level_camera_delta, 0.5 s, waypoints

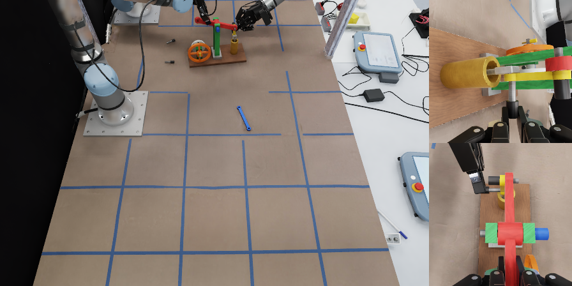R -31 808 1129, 32 94 7, 14 2 -99, 16. L 96 905 1198, -81 48 -34, -50 -86 -2, 13. Camera 1018, 0 86 51, 100 0 0

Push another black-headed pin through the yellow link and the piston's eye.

R500501500500500500499 L500504496499500500487
